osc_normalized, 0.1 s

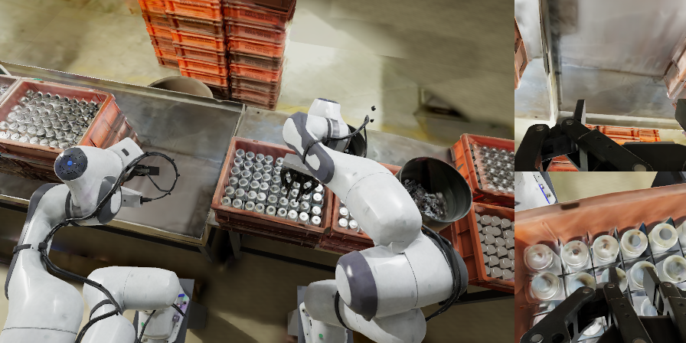R 325 -149 303, -52 19 -83, 34 94 1, 30. L 347 352 388, 46 -1 -89, 1 100 -1, 88. Camera -84 -37 1192, 49 1 -87, 6 -100 1

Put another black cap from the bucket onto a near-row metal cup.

[0.034, -0.028, 0.005, -0.009, -0.018, -0.044, 0.33, 0.000, 0.000, 0.000, 0.000, 0.000, 0.000, -1.00]
